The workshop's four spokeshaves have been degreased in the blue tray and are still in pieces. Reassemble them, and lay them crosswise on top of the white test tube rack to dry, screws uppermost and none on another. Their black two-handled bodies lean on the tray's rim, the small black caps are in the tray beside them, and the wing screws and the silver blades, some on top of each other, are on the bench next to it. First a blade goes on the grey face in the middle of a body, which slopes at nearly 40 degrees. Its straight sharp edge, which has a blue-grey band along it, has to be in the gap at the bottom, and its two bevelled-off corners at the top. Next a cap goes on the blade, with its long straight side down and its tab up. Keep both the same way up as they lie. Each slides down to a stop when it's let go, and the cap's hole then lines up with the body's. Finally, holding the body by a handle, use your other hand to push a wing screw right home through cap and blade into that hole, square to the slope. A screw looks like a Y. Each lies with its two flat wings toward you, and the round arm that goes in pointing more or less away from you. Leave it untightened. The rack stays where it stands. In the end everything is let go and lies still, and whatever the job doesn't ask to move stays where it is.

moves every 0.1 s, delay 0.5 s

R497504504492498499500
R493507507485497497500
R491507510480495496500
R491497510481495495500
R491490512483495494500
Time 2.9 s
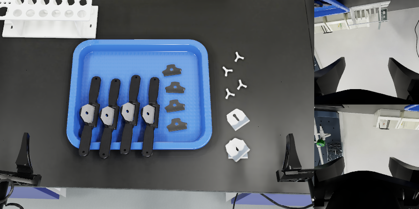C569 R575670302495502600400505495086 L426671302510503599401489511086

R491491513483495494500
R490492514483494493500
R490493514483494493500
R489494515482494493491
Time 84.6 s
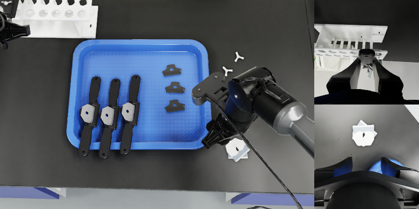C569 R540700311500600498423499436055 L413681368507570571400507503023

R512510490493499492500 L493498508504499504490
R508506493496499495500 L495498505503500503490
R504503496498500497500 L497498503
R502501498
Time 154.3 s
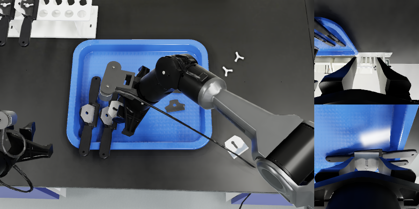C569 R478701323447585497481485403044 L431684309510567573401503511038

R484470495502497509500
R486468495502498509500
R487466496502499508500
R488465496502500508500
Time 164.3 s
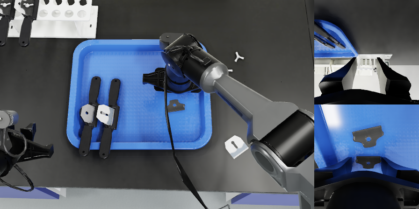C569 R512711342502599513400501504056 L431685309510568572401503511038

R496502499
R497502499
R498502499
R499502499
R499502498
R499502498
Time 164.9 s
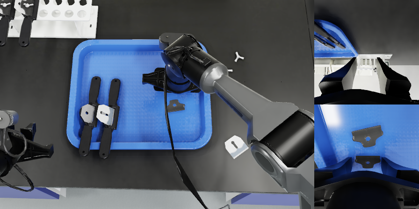C569 R512711342501599514400501504056 L431685309510568572401503511038

R499502499
R500502499
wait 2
R500502499499500500481
R500502499499500500481
R500502499499500500491
R500502499
R498492498500498500500
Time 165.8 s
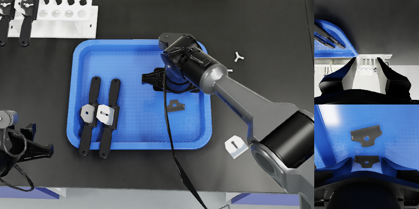C569 R512711342501599515400500504056 L431685309510568572401503511038

R496482497501496501500
R490478494503489504506
R484475492505483507500
R480474492508478509500
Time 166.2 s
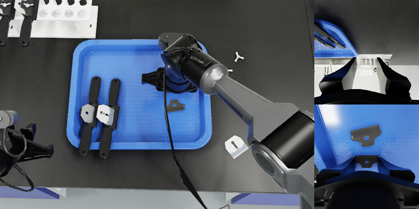C569 R512711342501599515400500504042 L431685309510568572401503511038

R477475494510477511500
R477477496511477511500
R477478496511478511500
R476478496511478512500
R475478496511478512500
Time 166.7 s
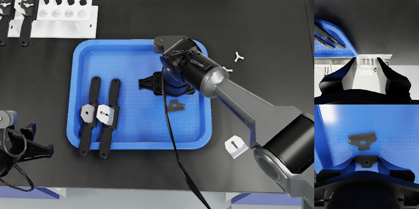C569 R508709339495599515400497492042 L431685309510568572401503511038

R474478496511478512500
R473478496511478513500
R473478496511478513500
R473478497512478513500
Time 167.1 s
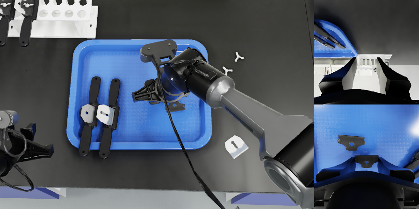C569 R502706336481597519406488467042 L431685309510568572401503511038

R472478497512478514500
R472477497512479514500
R472477496511479514500
R472477496511479514500
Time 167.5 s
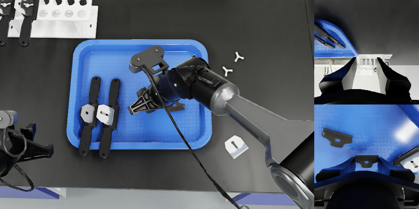C569 R495705332467593518419482443042 L431685309510568572401503511038

R473478495510479514500
R473481495509480513500
R481485498506487510500
R482486498505488509500
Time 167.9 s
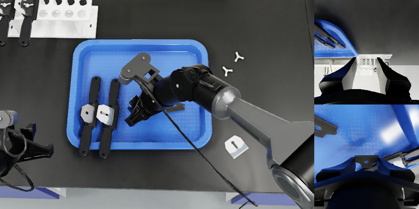C569 R488704328453587514439480423042 L431685309510568572401503511038

R482485497504488510500
R481484496504487510500
R484482497502491509500
R486482498502492509500
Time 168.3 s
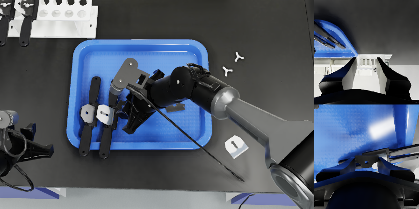C569 R481701325441580509462482409042 L431685309510568572401503511038

R486483498501492509500
R485484497501492509500
R485483497501492509500
R485482497501492509500
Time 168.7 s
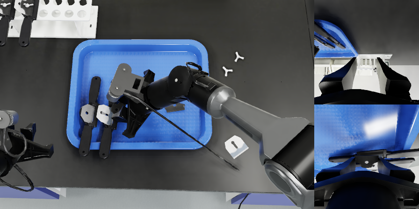C569 R477702324436577505475485404042 L431685309510568572401503511038

R487481498500494508500
R490481499499496507500
R492480499499498507500
R492480499498499507500
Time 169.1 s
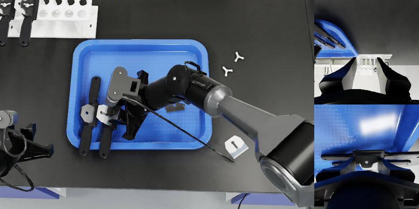C569 R475703323433574501484487402042 L431685309510568572401503511038

R492480500498499507500
R493480500498500506500
R495483500499500505500
R497487501499500504500
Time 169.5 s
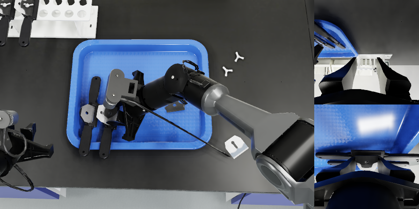C569 R474704322432573499490489401042 L431685309510568572401503511038

R498490501
R499492500
R499495500
R500498499
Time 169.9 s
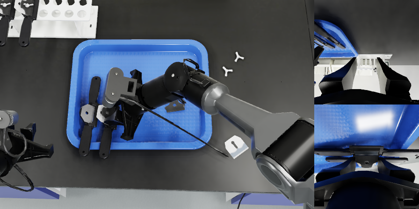C569 R472702322430571498491488401042 L431685309510568572401503511038

hold
hold
hold
hold
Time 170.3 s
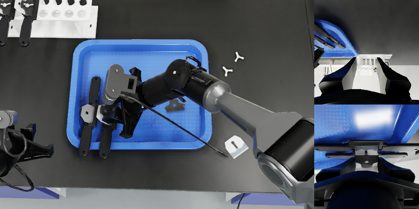C569 R472699322428569497491486401042 L431685309510568572401503511038

hold
R499505499
R499507499
R498510499
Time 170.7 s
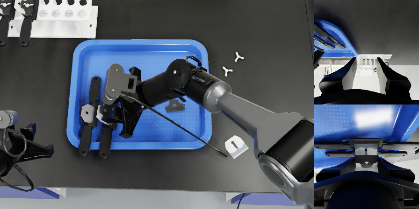C569 R472699322428569497491487401042 L431685309510568572401503511038

R499513499
R498515499
R497517500
R497515500
R498513500
R499510500
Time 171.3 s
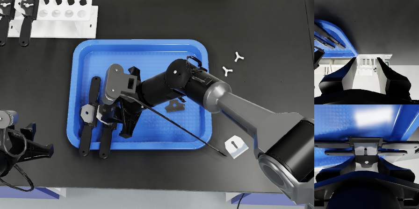C569 R471698322427568497492487401042 L431685309510568572401503511038

R499509500
R499509500
R499509500
R500508500
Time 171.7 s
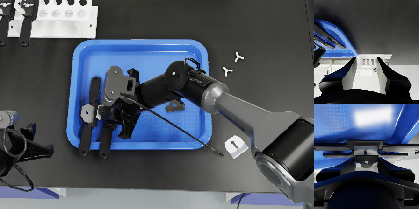C569 R471700322427568497492487401042 L431685309510568572401503511038

R500505500
R501502500
hold
hold
hold
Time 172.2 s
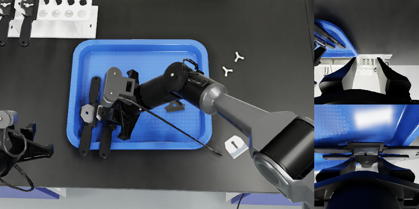C569 R470702322427568497492487401042 L431685309510568572401503511038

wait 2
R500500500501500499514 L508502498
R500500500501500499508 L516504496498500500500
L523506494497499499500
L525507493496498500500
R505492502 L529507492496498501500
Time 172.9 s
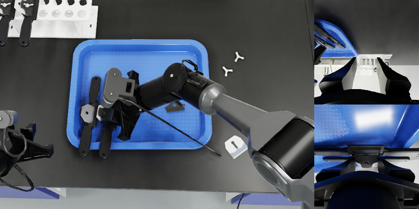C569 R470703322428569497491487401042 L431685309510568572401503511038

R509485503501501499500 L533506493496497502500
R508484503 L523503496498497502500
R515485506503505497500 L522502496499496503500
R523488508506508493500 L525504495498497504500
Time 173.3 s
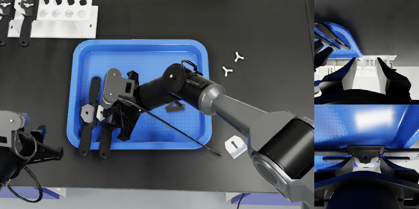C569 R470703322428569497491487401051 L437687308511570571401504512038

R523491509507509493500 L522502496499497504500
R526494514510511492500 L522502496499497504500
R530496517512513491500 L523502496499497505500
R535497519515515490500 L523502496499497505500
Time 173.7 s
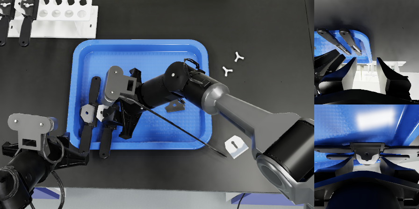C569 R472700323429570499489488401051 L449690305513573567401506512038

R537497521517516491500 L520501497500497505500
R539497523519516493495 L515500498501496505500
R541496526520516494495 L511499499501496505500
R528495522516511497500 L501497502502496505500
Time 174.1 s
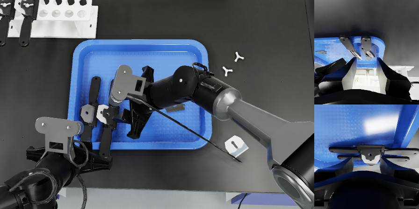C569 R480698324436576510480496402051 L461693302513576563401507513038

R527493523516510499500 L493494503503497505500
R532492526518510500500 L488493504503497505500
R531491526518509500500 L487493504503497505500
R533490528518509502493 L487493504503497505500
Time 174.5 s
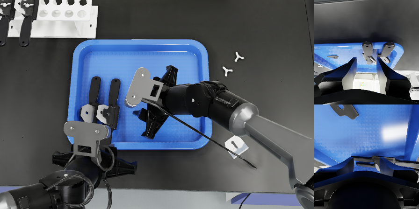C569 R493699328448580530465512407048 L472695300514579560401507513038

R534489528519509504493 L486493504503497506500
R531489528518507505500 L488494503503497505500
R532489528517507507500 L491495503503498504500
R534488528516506509500 L494496502
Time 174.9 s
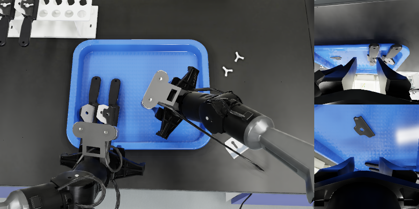C569 R502699330454578542457522413047 L475696300513579560401507513038

R529488524514504510500 L497497502
R526489522513503512495 L499498501
R526489521511502515495
R519489519510501514500
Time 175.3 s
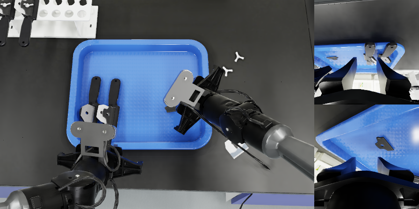C569 R516699336460571558445532423041 L472695300509579561401503510038

R517492516507500515500
R514496515505498515500
R511499512503498514500
R505503509501496513500
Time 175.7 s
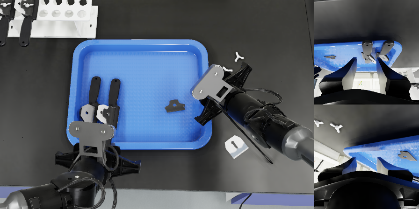C569 R530699342462563568434533432038 L471694300508578562401502510038

R501505506500495512500
R499506505500495512500
R497505504500495512500
R493501503501495509500
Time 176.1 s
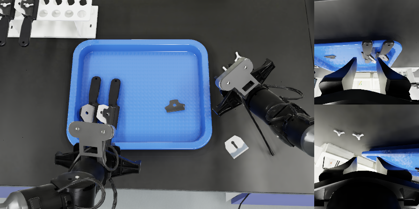C569 R540698348460556573425527439037 L471694300507578562400502510038

R491501502501494509500
R490502502501494509500
R491502503501494509500
R491502503500494509500
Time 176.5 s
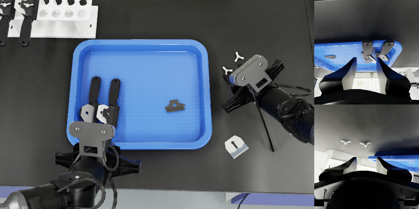C569 R545701350457554572422518440037 L471694301508578562401502510038

R491501504500494510500
R490498504502495509500
R488495503503494507500
R488493503504494506500
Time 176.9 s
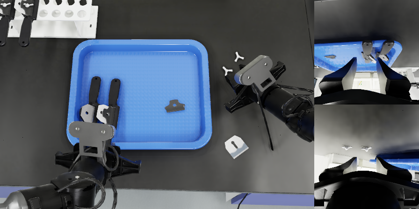C569 R547704350455555570421512440037 L471694301508578562400502510038

R488493503504495506500
R488493503504495506500
R488493503504495506500
R490493502504496505500
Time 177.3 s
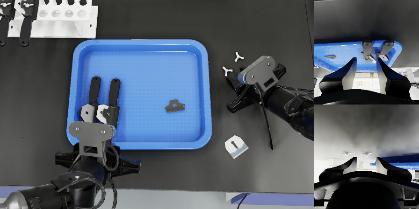C569 R547706350452555568421507439037 L471694301508578562400502510038

R492493502503497504500
R495495501502498502500
R497497501
hold
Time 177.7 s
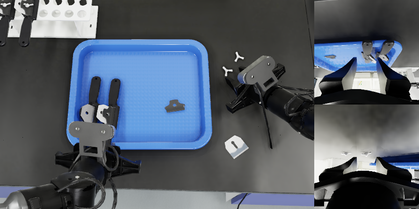C569 R547706350451554568421506438037 L471694301508578562400502510038

hold
hold
R501501505 L500505506
R502502511 L500511513
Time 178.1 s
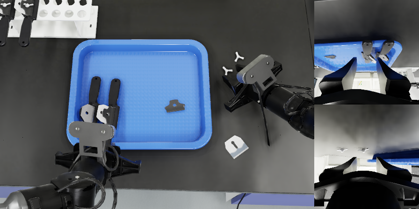C569 R545705351447551568423505436037 L471694301508578562400502510038

R502506511 L501516518
R502508508501500500500 L501519519
R501507504 L500517513
R502505503 L498516510
R502503503 L498515508
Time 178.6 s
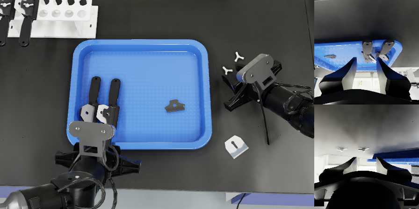C569 R545705352447550568423505436037 L471694301508578563400502510038

R502502503 L497515507498500500500
R502502502 L497514504
R502503502 L497515502
R502502502 L497513501
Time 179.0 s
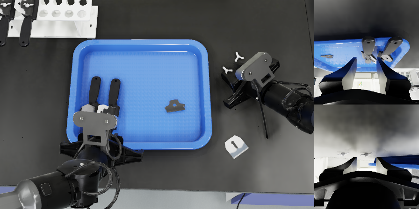C569 R544707353446551567424505435037 L472698307508577563401502510038

R502502501 L497511500
R502504501 L497510499
R502504500 L497510499
R503504500 L496510499
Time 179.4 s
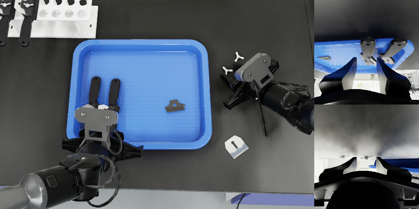C569 R545709354446550567424505435037 L473701310509577563401503510038

R503504499 L496509498
R503504499 L496507498
R503504499 L496507498
R503504499 L496506498
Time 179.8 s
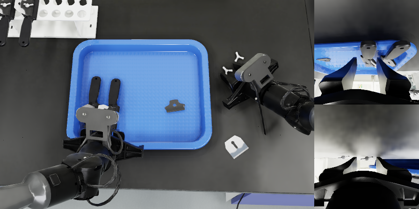C569 R544709354445549568424505435037 L473702310509577563401503511038

R503504499 L496506498
R502504499 L497505498
R502504499 L498504498
R502504498 L499502499
